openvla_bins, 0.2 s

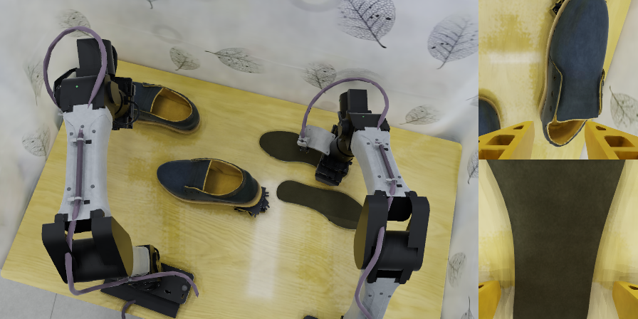R 220 0 1081, -13 25 96, 37 -88 28, 79. L -244 -111 935, -3 -4 100, 5 -100 -3, 35. Camera 1051, 0 -29 -96

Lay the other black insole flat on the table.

126 127 102 129 129 126 217 128 128 128 128 128 128 97
